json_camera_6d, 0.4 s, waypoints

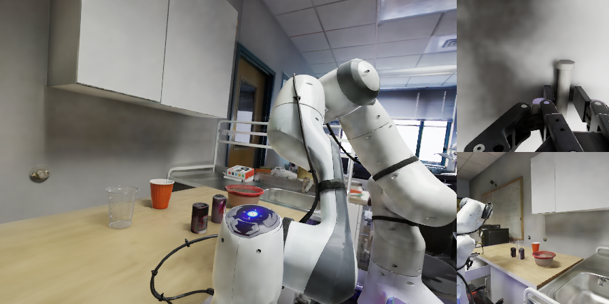R 5 423 300, -7 100 6, 89 9 -44, 29. Camera 464, 9 -99 -6
{"arm": {"position": [0.005, 0.423, 0.300], "rotation": [0.441, -0.025, 0.897, 0.895, 0.092, -0.437], "gripper": 0.029}}

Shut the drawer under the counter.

{"arm": {"position": [0.009, 0.329, 0.293], "rotation": [0.430, -0.014, 0.903, 0.899, 0.102, -0.427], "gripper": 0.030}}
